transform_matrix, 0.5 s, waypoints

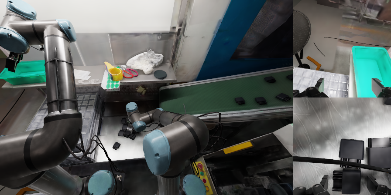R 393 104 24, -2 -7 -100, 31 95 -7, 73. L 419 691 604, -3 65 -76, 96 23 16, 88. Camera -76 27 949, 68 0 -74, 4 -100 3
right matrix: -0.949 0.314 -0.025 0.393 0.315 0.947 -0.068 0.104 0.002 -0.072 -0.997 0.024; gripper: 0.073
left matrix: -0.277 0.960 -0.034 0.419 0.724 0.231 0.650 0.691 0.632 0.155 -0.759 0.604; gripper: 0.088

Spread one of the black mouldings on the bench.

right matrix: -0.949 0.314 -0.022 0.393 0.314 0.947 -0.068 0.104 -0.001 -0.072 -0.997 0.019; gripper: 0.024
left matrix: -0.277 0.960 -0.033 0.419 0.723 0.231 0.651 0.691 0.633 0.156 -0.758 0.604; gripper: 0.087
